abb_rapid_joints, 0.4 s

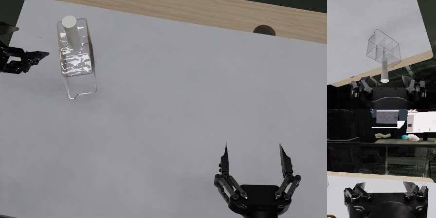R joints -77 48 -6 131 30 -12 41, 435 -115 191, 95 17 -26, 18 -98 0, 87. L joints -84 -48 156 -108 64 8 -12, 539 289 225, 59 -35 -72, 50 86 -1, 74. Camera 111 -27 1032, 39 8 -92, 19 -98 0
T_ROB_R: MoveAbsJ [-77.4,47.6,-5.6,131.1,30.5,-12.5,41.4], vmax, fine, tool0;
T_ROB_R: g_MoveTo 86.5;
T_ROB_L: MoveAbsJ [-84.0,-48.3,156.1,-108.0,63.7,7.9,-12.4], vmax, fine, tool0;
T_ROB_L: g_MoveTo 73.8;

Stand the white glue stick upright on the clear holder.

Stop;
